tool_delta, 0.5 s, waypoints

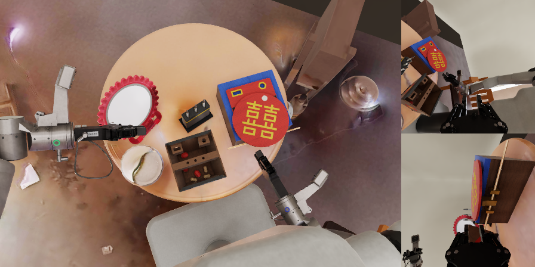R 174 1055 188, -48 3 87, 4 100 -1, 24. L -133 775 195, 96 24 12, 27 -90 -35, 22. Camera 1176, 0 97 24, 100 0 0

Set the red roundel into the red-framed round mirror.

R507510502503503503499 L500500500502499500501
